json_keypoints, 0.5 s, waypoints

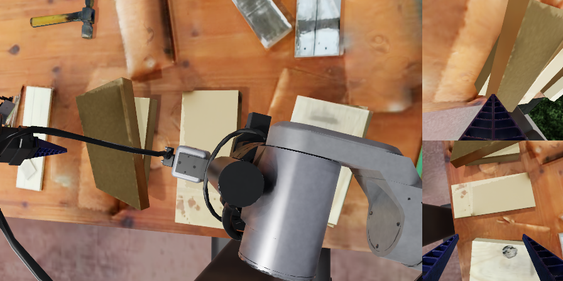R 280 -79 244, 1 45 -89, 98 -19 -9, 103. L 300 372 128, -4 -50 -87, 45 -78 43, 0. Camera 322 -210 804, 0 30 -95, 1 -95 -30
{"right": {"points": [279.4, -133.6, 350.9, 220.1, -67.7, 249.2, 340.9, -91.0, 238.6]}, "left": {"points": [304.6, 431.9, 231.8, 304.7, 364.5, 132.0, 295.7, 380.2, 123.4]}}

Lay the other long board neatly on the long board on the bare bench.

{"right": {"points": [345.5, 31.1, 263.4, 267.0, 108.0, 185.2, 388.8, 117.5, 169.4]}, "left": {"points": [304.8, 431.9, 231.8, 304.6, 364.5, 132.0, 295.7, 380.1, 123.5]}}
